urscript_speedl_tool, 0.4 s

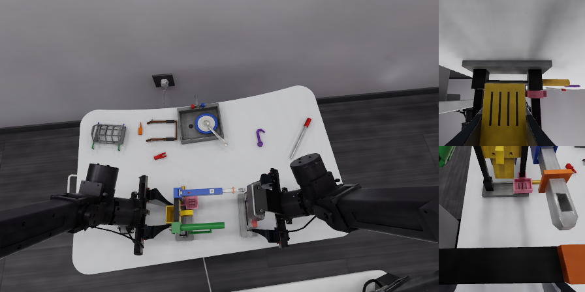R 75 678 104, -76 65 -4, -5 0 100, 82. L -113 678 93, 77 64 2, -3 1 100, 40. Camera 743, 0 93 37, 100 0 0

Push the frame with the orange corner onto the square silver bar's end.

speedl(in_tool([0.001, 0.002, 0.011, 0.00, 0.00, 0.00]), a=5) # right
rq_move(137) # right
speedl(in_tool([0.000, 0.000, 0.000, 0.00, 0.00, 0.00]), a=5) # left
rq_move(255) # left
